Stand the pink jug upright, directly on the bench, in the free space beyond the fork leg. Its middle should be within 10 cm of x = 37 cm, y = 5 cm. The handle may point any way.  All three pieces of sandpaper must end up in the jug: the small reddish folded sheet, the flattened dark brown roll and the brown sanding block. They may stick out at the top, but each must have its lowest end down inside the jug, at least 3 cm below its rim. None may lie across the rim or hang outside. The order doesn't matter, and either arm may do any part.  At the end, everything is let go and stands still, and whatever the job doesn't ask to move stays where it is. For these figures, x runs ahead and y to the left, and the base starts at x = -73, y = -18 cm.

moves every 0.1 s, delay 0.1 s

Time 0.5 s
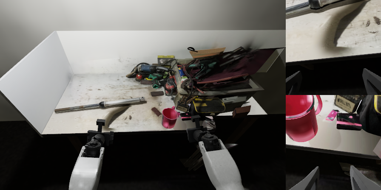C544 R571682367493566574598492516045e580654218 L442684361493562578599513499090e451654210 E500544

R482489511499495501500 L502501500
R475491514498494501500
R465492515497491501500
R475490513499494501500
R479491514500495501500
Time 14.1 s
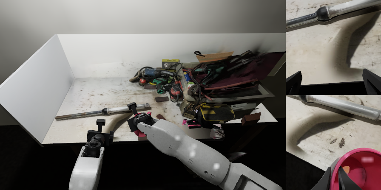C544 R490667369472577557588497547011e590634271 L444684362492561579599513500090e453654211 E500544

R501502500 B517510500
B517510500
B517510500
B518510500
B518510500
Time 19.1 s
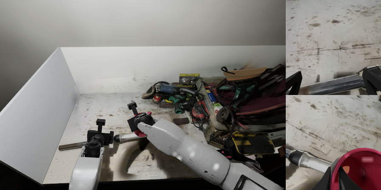C544 R489666369472577557588496548011e590633272 L443683362492561578599513500090e452653211 E500544

B518509500
B518510500
B518510500
B517510500
B517510500
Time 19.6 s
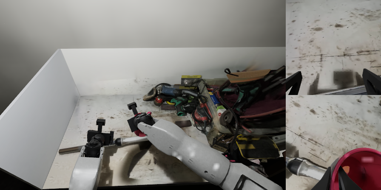C544 R489668371472577557588496548011e590635274 L443684364492561578599513500090e452655212 E500544

B517510500
B517510500
B517510500
B518510500
B518510499
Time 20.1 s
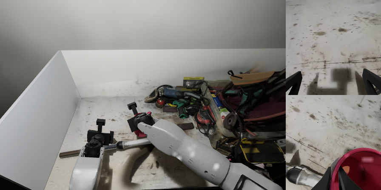C544 R490669366472577558588496547011e590636269 L444686360493561579599513499090e452656208 E500544

B518510500
B518510500
B517510500
B517510500
B517510500
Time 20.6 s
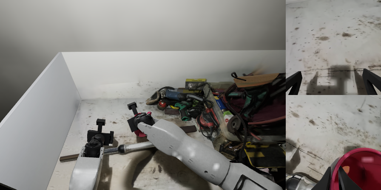C543 R490665366473577558588496547011e590632267 L444682359493561579599513499090e452652208 E500544

B517510500
B518510500
B518509500
B518509500
B518510500
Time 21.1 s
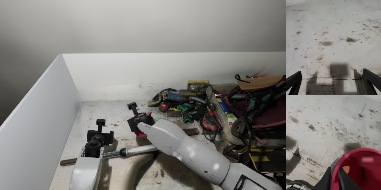C543 R488665370473577558588496547011e588632272 L442682364493561579599513499090e450652212 E500544

B517510500
B517510500
B517510500
B517510500
B517510500
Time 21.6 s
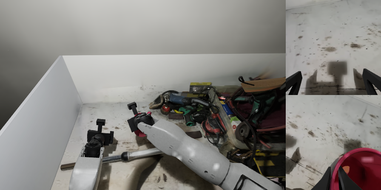C544 R486668370473577558588496547011e586636271 L440685363493561579599513499090e448656211 E500544

B518510500
B518510500
B518510500
B518510500
B517510500
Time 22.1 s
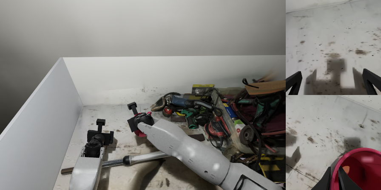C544 R492667368472577557588496548011e593634271 L446684360492561578599513501090e456654209 E500544

B517510500
B517510500
B513507500
B509505500
B505503500
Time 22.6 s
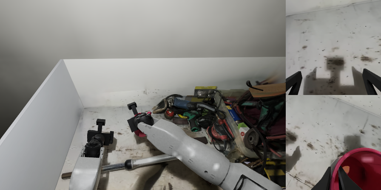C544 R489667370473577558588496546011e588634271 L443684363493561579599513499090e450654212 E500544

hold
hold
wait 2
R499512501500499499490
R499523501
R500535500
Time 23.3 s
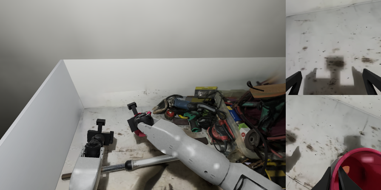C544 R489669370473577558588496547011e588634271 L443684363493561579599513499090e450654211 E500544

R500539501e505496506
R500527501e506494509
R502516503
R503507509
R502508507
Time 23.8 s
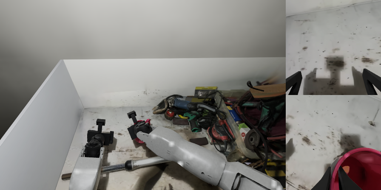C544 R488683369473578557588496547011e589633272 L443684363493561579599513499090e450654211 E500544

R501511501e503497506
R500510500e504496506
R499508501
R500504503500500501532
R501504501500500500532
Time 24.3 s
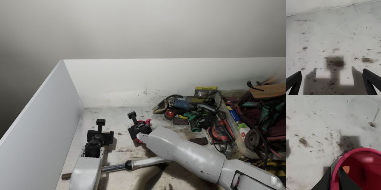C544 R488686370473577558588495547014e590632274 L443684363493561579599513499090e450654211 E500544

R501504500500500500525
R500503500500500500506
R500503500
R500503500
R500503500
R501491498
R502477497
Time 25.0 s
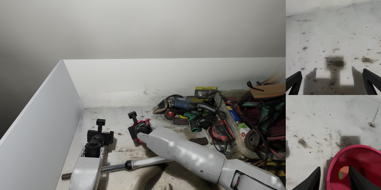C544 R489686370473577558588495547041e590632274 L443684363493561579599513499090e450654211 E500544

R506469489
R510467482
R509484485e518497498
R505502491e510498501
R502507497
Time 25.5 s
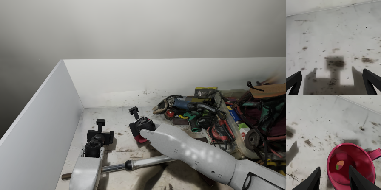C544 R491672365473576559588495547041e596630273 L443684363493561579599513499090e450654211 E500544

R501502501
hold
hold
R500502499
R500502499
R500502500
hold
R500502499
R500502499
R500502499
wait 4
R511502502499498497492
R522503504499497494492
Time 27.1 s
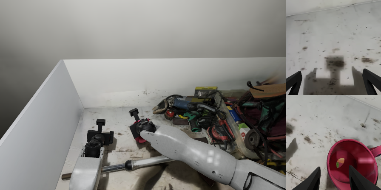C544 R492674365473577558588494548040e598629274 L443684363493561579599513499090e450654211 E500544

R535503508499497491485
R541502511499497490485e528478513
R538502510499497491485e528475516
R539499512499496491488
R540497513500496490490
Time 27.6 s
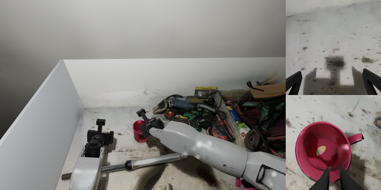C544 R507677367481582553583484554011e607622278 L443684363493561579599513499090e450654211 E500544

R540500511500497490494
R539503510500496490500e523469515
R538506510499495489500e523465518
R540503514500494489500e521463519
R542500525503493488500
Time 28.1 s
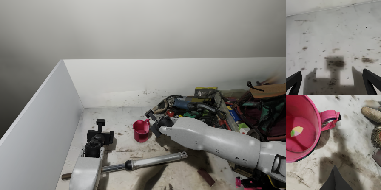C544 R523680368491586550574472562000e617610283 L443684363493561579599513499090e450654211 E500544

R540503529505492487500
R525505520503495491500
R520510516503493491500e501482513
R520517516503489489500e498483513
R514509514503492492500
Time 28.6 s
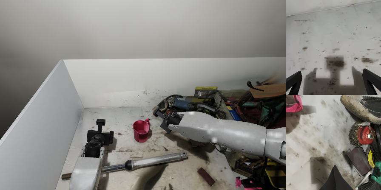C544 R539684377500585553558457570000e621599289 L443684363493561579599513499090e450654211 E500544

R516502523505494493500
R518509523505490490500
R524517523505488487500e495501504
R524516523505489488500e496507499
R515513512502494493500
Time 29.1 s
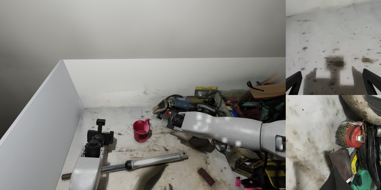C544 R548689386505581559537444574000e620594293 L443684363493561579599513499090e450654211 E500544

R512515506501495493500
R510512509502493493500e497510497
R508510511502493494500e497514495
R510508511502496496500
R508513500500498497500
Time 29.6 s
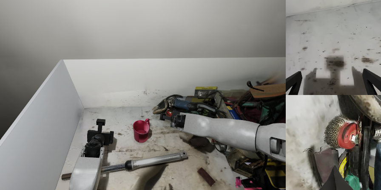C544 R556693394507576565520435574000e618598291 L443684363493561579599513499090e450654211 E500544

R505509501500497497500e500513493
R503506503501497497500e499516491
R505509502501498498500
R508512499499498497500
R507510500499497497500
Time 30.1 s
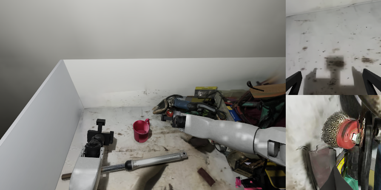C544 R557695396508575566514433573000e617601290 L443684363493561579599513499090e450654211 E500544

R506505505501497498500e499514491
R503503505e499518489
R503505501
R503513492
R501510493
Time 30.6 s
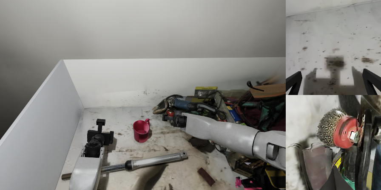C544 R560695398507573568509432573000e617605288 L443684363493561579599513499090e450654211 E500544

R500504498
hold
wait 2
R503504511
R506507521
R509510529
